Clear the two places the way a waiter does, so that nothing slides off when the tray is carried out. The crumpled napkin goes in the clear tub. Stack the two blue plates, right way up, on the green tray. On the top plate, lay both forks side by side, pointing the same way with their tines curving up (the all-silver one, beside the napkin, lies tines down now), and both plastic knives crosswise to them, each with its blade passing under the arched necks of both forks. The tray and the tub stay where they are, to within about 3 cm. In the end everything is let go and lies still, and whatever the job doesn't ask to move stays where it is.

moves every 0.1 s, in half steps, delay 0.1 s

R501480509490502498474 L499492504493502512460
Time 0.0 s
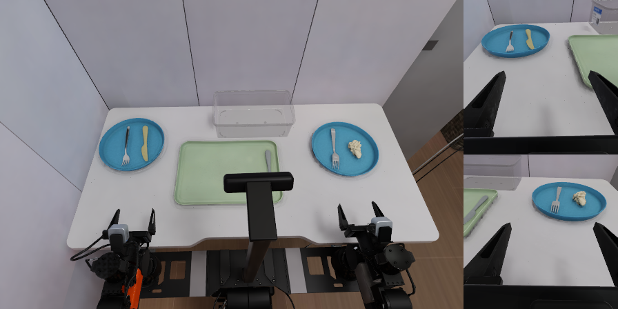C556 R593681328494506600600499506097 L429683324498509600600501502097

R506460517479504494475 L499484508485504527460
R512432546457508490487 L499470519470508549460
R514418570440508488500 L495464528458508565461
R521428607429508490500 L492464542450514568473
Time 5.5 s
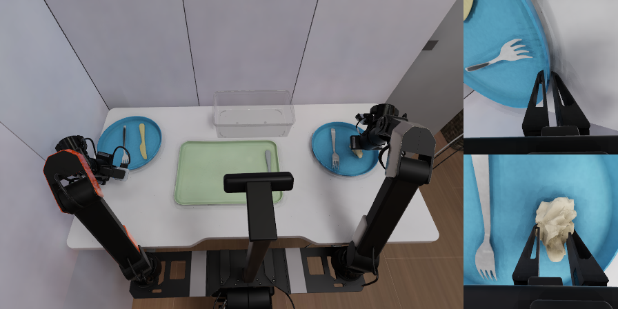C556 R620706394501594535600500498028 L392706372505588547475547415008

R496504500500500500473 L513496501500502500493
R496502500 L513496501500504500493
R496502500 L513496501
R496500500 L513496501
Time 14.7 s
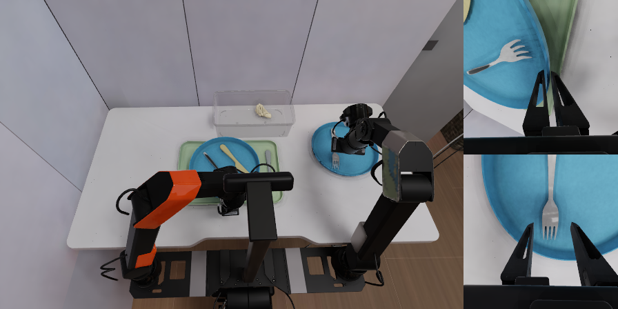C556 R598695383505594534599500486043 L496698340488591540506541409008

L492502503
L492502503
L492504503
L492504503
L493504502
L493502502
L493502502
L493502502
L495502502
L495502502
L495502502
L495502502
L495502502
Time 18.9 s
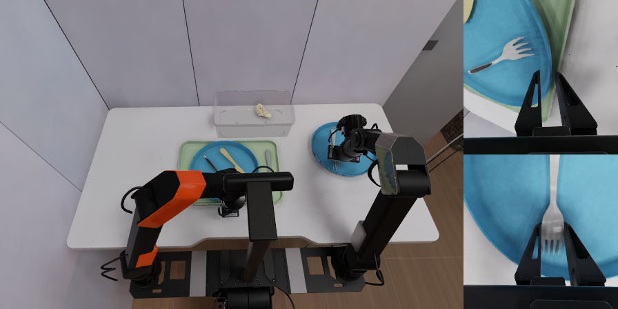C556 R598706382504594533599501485025 L496703340487591538506539408017

R468422500507500516490 L503490493
R442420495509498527490 L505478487
R414422484508496540490 L509456488494492489500
R393424478511494549490 L511440489488486476500
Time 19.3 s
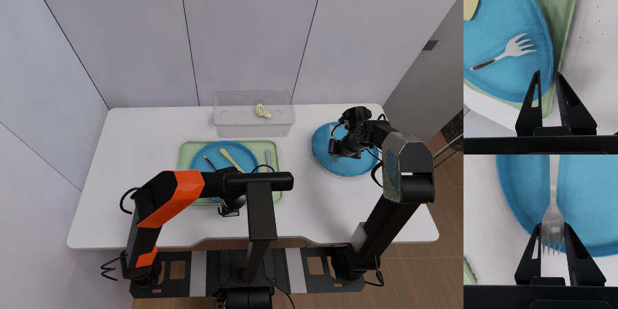C556 R590695380490594533598516484025 L496700339487592538507539408016

R386426473512494552490 L510432508475470449514
R387428471512494552490 L506432528466456429514
R386432468509492553490 L496430548464446422508
R384434468509492553490 L494430549465444420500
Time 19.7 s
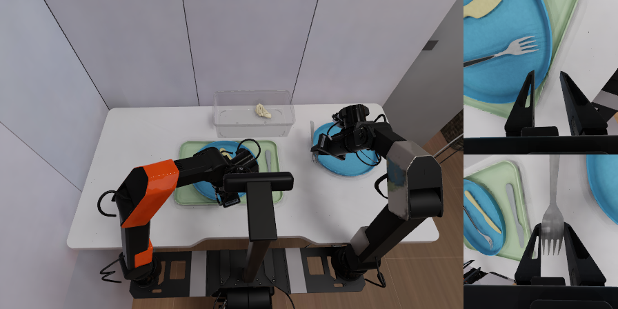C556 R568682375455582536584552487025 L499689340516597517537510408029

R384436468511492554490 L490436548462444421500
R383438463512492556490 L491438546461446423500
R384442461512492556490 L490442548461446423500
R383444459511492554490 L491448546461448423500
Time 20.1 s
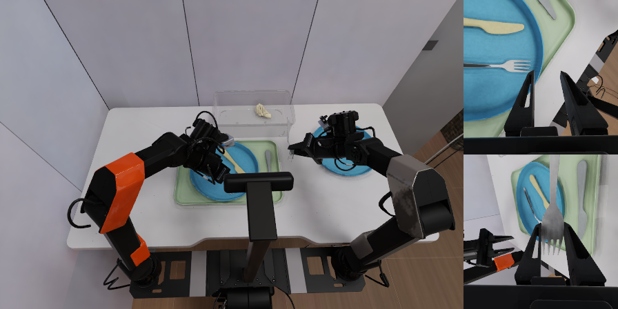C556 R544671369426556537557582491025 L501675349564576507559456432029

R385448459511492554490 L488456541463452430500
R389452461511492554490 L488460536466456433500
R396462464510492551490 L493464529470460439500
R398472465507492548490 L494470526472464444500
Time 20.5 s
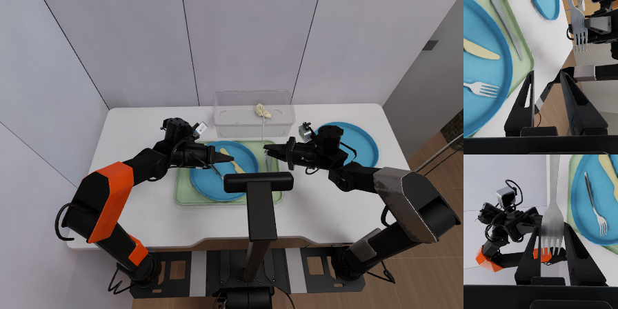C556 R522660362409520536521598498025 L501665358591538519542415470029

R422486474502492533490 L498472523474466445500
R443498482501494520490 L497478525474468447500
R471502493501498509490 L502494518477476461500
R485500494 L506506511482484474500
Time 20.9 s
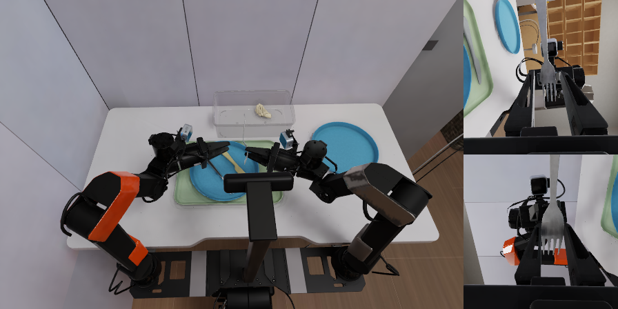C556 R509657358406500533500600500025 L499656364592505539509401493029

R496496499 L507512503488496487500
R497492497 L510516497494502498500
R497492497 L507514498
R497490497 L505512498
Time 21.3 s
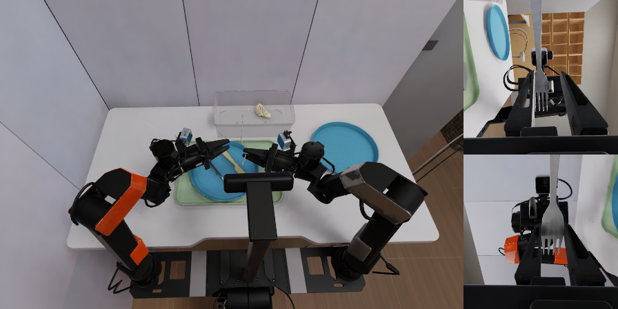C556 R509658358406500533500600500025 L499656365590499544500400498029

R497490497 L505510498
R497490497 L505510498
R497492497 L505510498
R497492497 L505510498
R499494497 L505510498
R499492497 L505508498
R499492497 L503506499
R499494497
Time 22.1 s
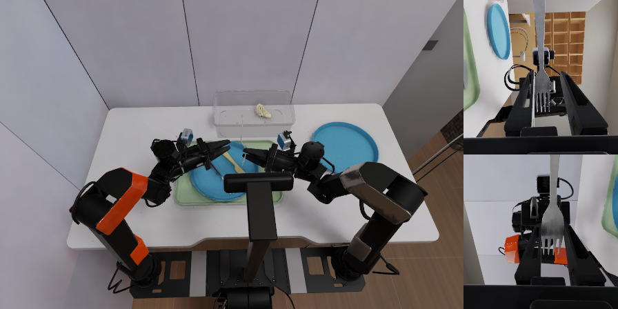C556 R508658358406500533499600500025 L500657365590499544500400499029

R499494497
R499494497
R499492497
R498492499
R498492499
R499494497
R499496497
R499494497
R499494497
R499494497
R498494499
R499492497
R499492497
R498494499 L512502507
R499494497 L522504515
R499494497 L536506523498500499500
R499492497 L541508527
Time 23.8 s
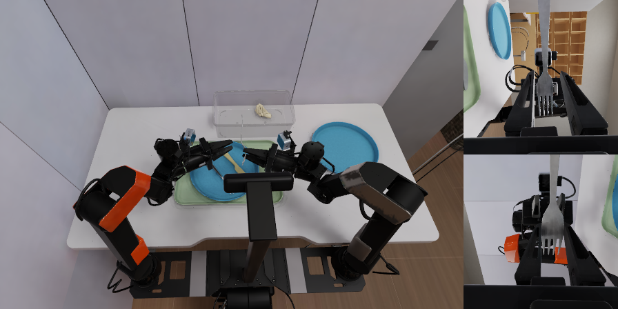C556 R508658358406499533499600500025 L502658366590500543500400500029

R499492497 L541506522
R499494497 L534506518
R499494497 L524502511
R498492499 L514500508
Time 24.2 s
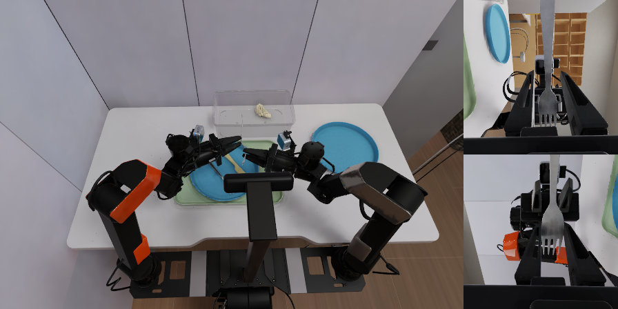C556 R508658358406499533499600500025 L508658370590500543500400500029

R499492497 L507498505
R499494497 L503498503
R499494497 L504496501500500500471
R499494497 L504496501500500500471
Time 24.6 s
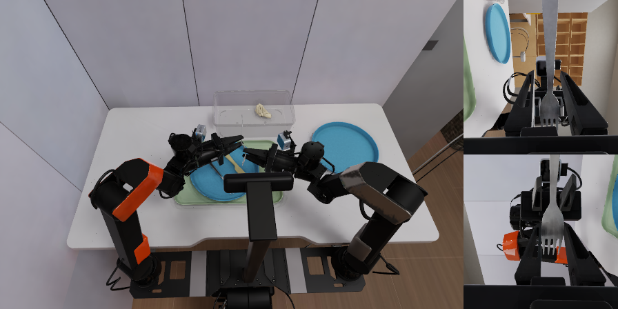C556 R508658358406500533499600500025 L509659371590500543500400501023

R499494497 L504496501501500498485
R498490499 L502496501501500498493
R498490499 L502498501500500500493
R499492497 L502498501500500500493
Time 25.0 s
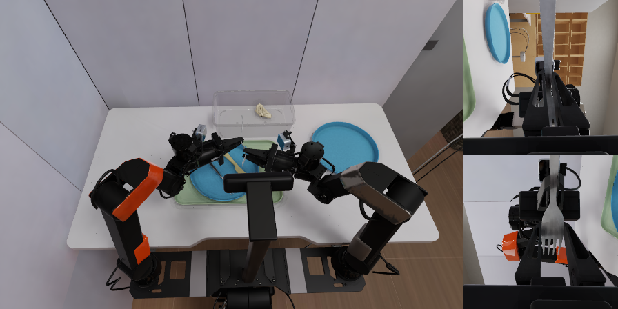C556 R509658358406500533500600499025 L510659371590500543500400501008

R499494497
R499492497 L502496501
R499490497
R499490497 L502496501
R498492499
R499492497
R499492497
R499492497
R499492497
R499494497
R499494497
R499494497
R497494497
R497494497
R499496497
R499496497
R497496497
R497496497
R497494497
R499494497
R497496497
R499496497502500501518
R500496496502500501518
R500496496501498503514
R500496496 L497502503
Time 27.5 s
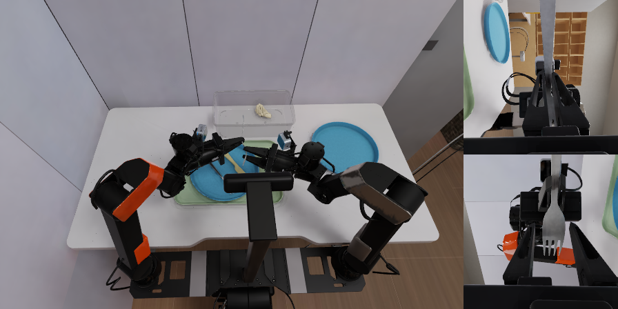C556 R509657358406499533499600500041 L510658371590500543500400501008

R513498494 L484500496
R527502491499500497500 L473502492
R531510497504498484488 L448502480500500504493
R531514503511496472488 L428498474503500508493
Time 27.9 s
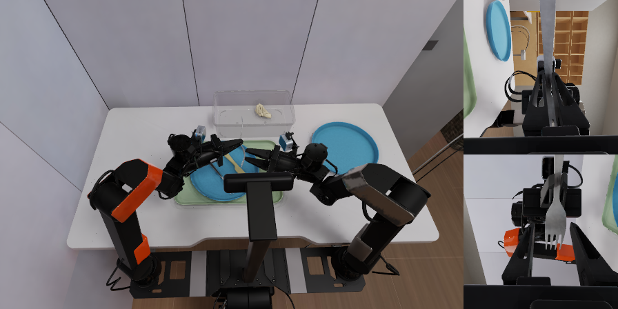C556 R511659356405501531501600500039 L508659369591501541501400502008

R512526518516494455493 L418500474511504521493
R494528532522490442500 L418504474515510534493
R480538540522486431500 L420502480516512541493
R478552545523484423500 L423494483518512541493
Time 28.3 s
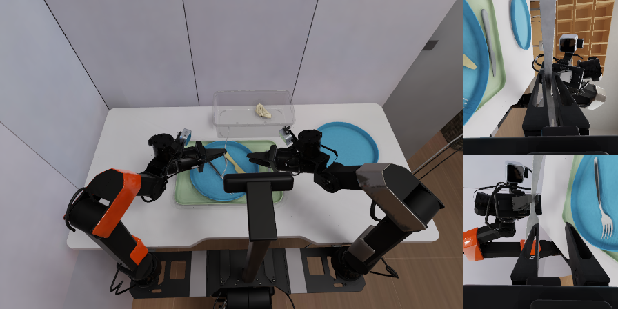C556 R512666359409531527536592514030 L495665363592518534521402496008

R470574549525482409500 L426492482518512541493
R465590551525480398500 L427498482518512541493
R461602551525478396500 L424504481516514547493
R460612549524478395500 L418512479516516551493
